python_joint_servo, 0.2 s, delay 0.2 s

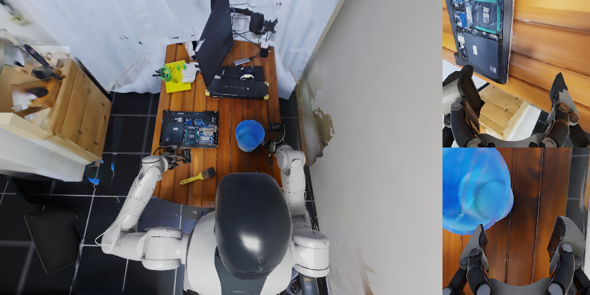R joints -64 -78 81 -114 -74 12 87, 501 -191 173, 64 17 -75, 11 -99 -13, 86. L joints 84 -40 -88 -119 72 -57 -52, 418 311 139, 52 -19 -83, -86 -12 -50, 91. Camera 75 50 1242, 34 2 -94, 3 -100 -1
right.servo_j([-1.119, -1.356, 1.422, -1.998, -1.283, 0.217, 1.515])
right.gripper.move(0.086)
left.servo_j([1.463, -0.697, -1.543, -2.084, 1.257, -0.992, -0.901])
left.gripper.move(0.091)

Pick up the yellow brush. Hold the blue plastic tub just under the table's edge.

right.servo_j([-0.766, -1.088, 1.080, -1.757, -0.953, 0.520, 1.531])
right.gripper.move(0.055)
left.servo_j([0.900, -0.274, -0.753, -2.086, 1.825, -1.001, -0.198])
left.gripper.move(0.071)
